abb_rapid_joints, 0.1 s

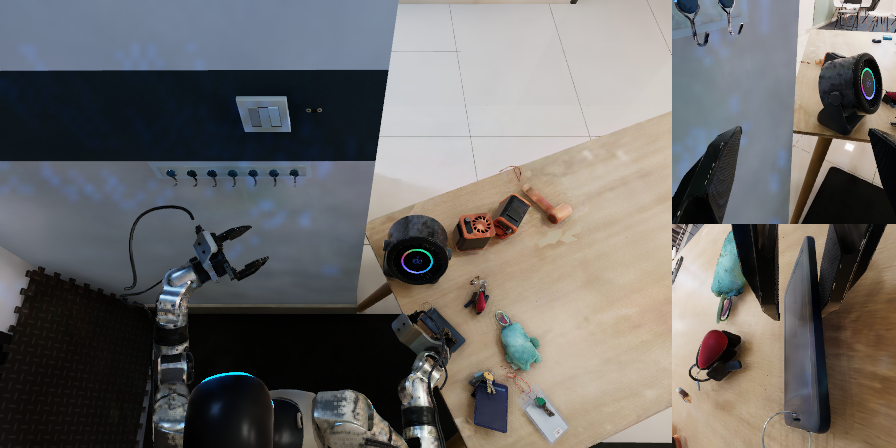R joints 30 -38 -16 -23 -24 39 24, 161 -403 36, 56 -47 -69, -37 60 -71, 22. L joints -49 24 -1 -2 -26 41 -52, 360 -1 243, 38 -93 -1, -93 -38 2, 79. Camera -56 -124 1121, 45 -5 -89, -13 -99 -1
T_ROB_R: MoveAbsJ [29.6,-37.9,-16.0,-22.6,-23.7,39.0,24.1], vmax, fine, tool0;
T_ROB_R: g_MoveTo 21.7;
T_ROB_L: MoveAbsJ [-48.8,23.7,-1.3,-2.1,-25.7,40.9,-52.1], vmax, fine, tool0;
T_ROB_L: g_MoveTo 79.0;

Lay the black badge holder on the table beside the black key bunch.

T_ROB_R: MoveAbsJ [30.3,-38.2,-17.1,-21.8,-23.9,39.3,23.8], vmax, fine, tool0;
T_ROB_R: g_MoveTo 24.2;
T_ROB_L: g_MoveTo 79.6;
